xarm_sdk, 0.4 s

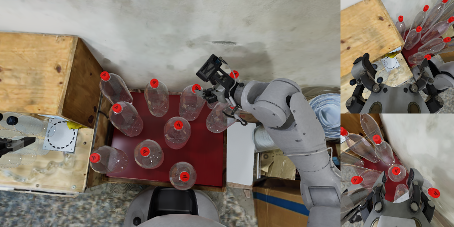R 500 -54 367, 44 63 -64, 82 -58 0, 61. L 320 442 466, 66 -39 -64, -50 -87 1, 121. Camera 227 38 974, 27 1 -96, 5 -100 0
right.set_servo_cartesian([499.9, -54.2, 367.1, -179.7, -50.0, 54.6])
right.set_gripper_position(431)
left.set_servo_cartesian([319.5, 441.8, 465.9, 179.2, -50.1, -29.4])
left.set_gripper_position(850)

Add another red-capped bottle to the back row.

right.set_servo_cartesian([505.1, -41.2, 362.7, -179.7, -50.0, 54.1])
right.set_gripper_position(438)
left.set_servo_cartesian([319.5, 441.9, 465.8, 179.2, -50.1, -29.4])
